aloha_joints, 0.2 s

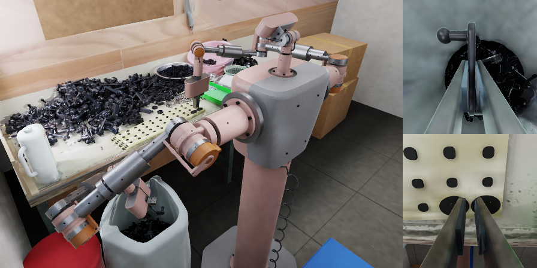R joints -4 94 12 -61 76 96 58, 511 -49 45, 10 0 -100, 8 -100 1, 9. L joints -103 -27 151 -116 -69 58 91, 268 391 -232, -19 -38 -90, -74 66 -12, 6. Camera -487 752 740, 63 -53 -56, -64 -77 0
[-1.800, -0.477, 2.639, -2.021, -1.198, 1.009, 1.595, 0.08, -0.062, 1.635, 0.202, -1.060, 1.324, 1.684, 1.018, 0.12]

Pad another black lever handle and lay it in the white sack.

[-1.707, -0.554, 2.616, -1.989, -0.970, 1.050, 1.774, 0.00, -0.062, 1.635, 0.202, -1.060, 1.324, 1.684, 1.018, 0.12]
